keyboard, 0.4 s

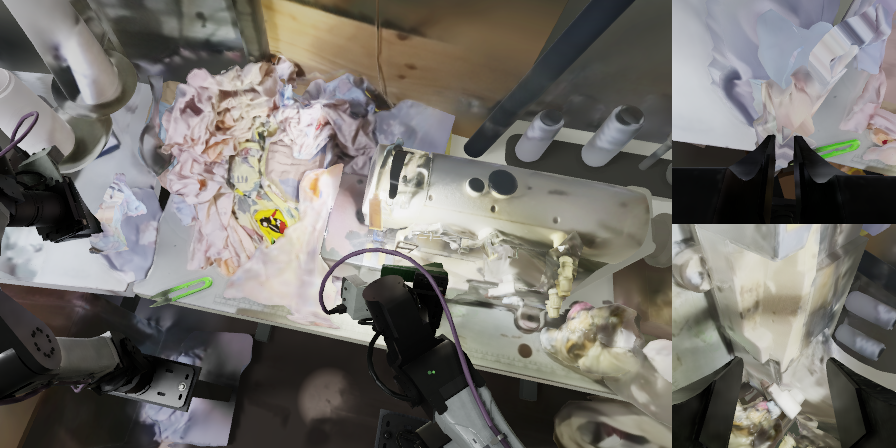R 159 725 206, 15 67 73, 9 -75 66, 69. L -449 755 325, 16 90 41, 92 -28 26, 14. Camera 867, 0 91 40, 100 0 0

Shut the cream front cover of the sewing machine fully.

R> a5 r11 s7 i1 j1 z18 L> x14
